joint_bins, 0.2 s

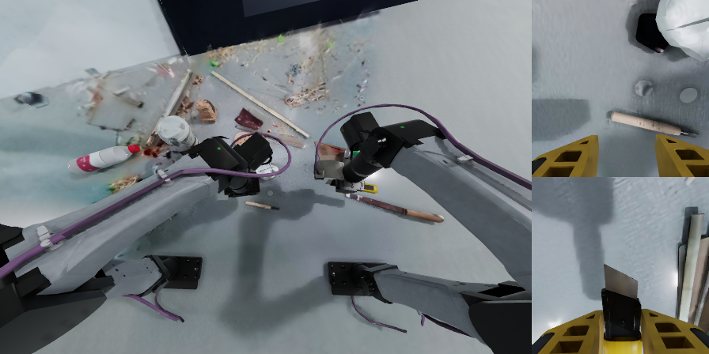R joints 14 100 74 -69 0 -67, 284 -241 94, -8 -2 -100, 99 -15 -7, 22. L joints -43 109 85 -66 0 -51, 259 65 90, 1 -1 -100, 14 -99 1, 36. Camera 160 -15 571, 28 3 -96, 3 -100 -2

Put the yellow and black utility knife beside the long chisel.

111 125 124 130 129 114 41 122 140 143 124 128 137 98
